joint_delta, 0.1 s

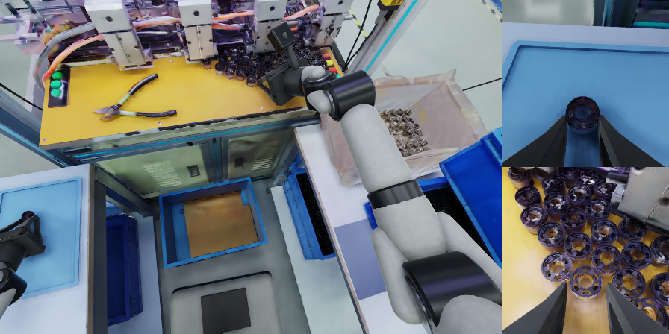R joints -24 19 -9 -81 8 39 -33, 660 -183 224, 66 42 -62, 54 -84 0, 32. L joints -6 50 -34 -63 59 -18 0, 448 442 18, 84 11 -53, 13 -99 0, 25. Camera 268 -40 652, 37 -14 -92, -16 -98 9

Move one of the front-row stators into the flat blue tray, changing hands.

R500500500500500500500499 L500500500500500500500497
